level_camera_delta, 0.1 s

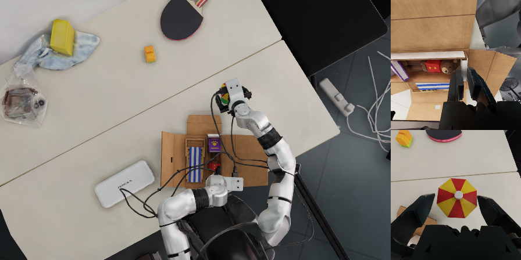R 116 1245 303, -22 74 64, 95 0 32, 80. L 64 1315 -6, 0 100 0, -1 0 -100, 9. Camera 1354, 0 99 14, 100 0 0

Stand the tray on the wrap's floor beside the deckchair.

R500499502501499499501 L501503499499501500495
